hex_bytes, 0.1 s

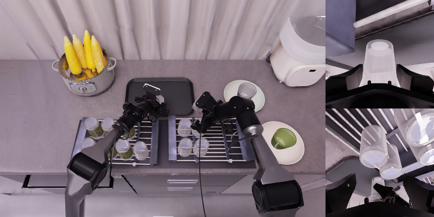R 141 729 384, -43 86 26, -60 -6 -80, 83. L -33 803 515, 34 68 65, -89 0 46, 64. Camera 859, -1 86 51, 100 1 0

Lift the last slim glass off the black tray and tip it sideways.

7C981B7EF7D27C78210418068018078008008007CE
